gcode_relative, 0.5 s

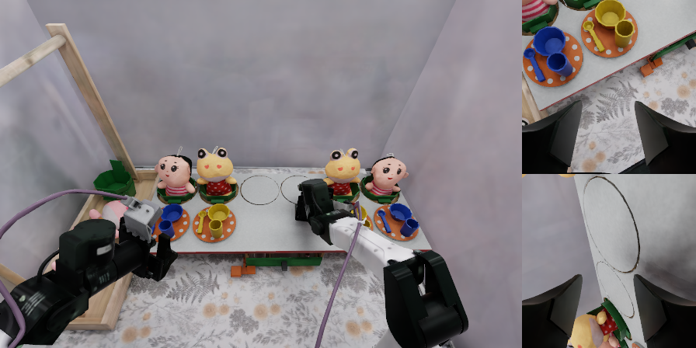R 473 -179 158, 81 -13 -57, -56 9 -82, 59. L 233 187 258, 77 -39 -50, -45 -89 1, 64. Camera -68 -24 810, 70 -3 -71, -1 -100 3

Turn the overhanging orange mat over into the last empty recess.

T1 G91 G1 X-53.0 Y-40.4 Z46.1 A-18.5 B3.2 C12.0 S59.7
T2 G91 G1 X0.0 Y0.0 Z0.0 A0.0 B0.0 C0.0 S64.2
